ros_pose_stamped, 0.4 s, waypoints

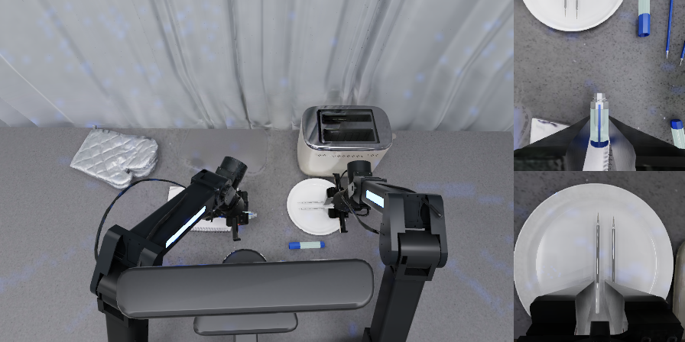R 409 -240 18, 20 31 -93, 98 -2 20, 13. L 368 8 105, 5 -28 -96, -100 1 -6, 18. Camera 70 -19 929, 47 -1 -89, -6 -100 -2
right_pose: {position: {x: 0.4088, y: -0.2397, z: 0.0180}, orientation: {x: -0.692, y: -0.698, z: -0.182, w: 0.037}}
right_gripper: {position: 0.0130}
left_pose: {position: {x: 0.3678, y: 0.0080, z: 0.1051}, orientation: {x: 0.693, y: -0.706, z: 0.119, w: 0.080}}
left_gripper: {position: 0.0179}

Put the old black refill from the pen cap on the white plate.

right_pose: {position: {x: 0.3946, y: -0.2324, z: 0.0563}, orientation: {x: -0.696, y: -0.696, z: -0.172, w: 0.036}}
right_gripper: {position: 0.0126}
left_pose: {position: {x: 0.3676, y: 0.0078, z: 0.1049}, orientation: {x: 0.693, y: -0.706, z: 0.118, w: 0.080}}
left_gripper: {position: 0.0000}
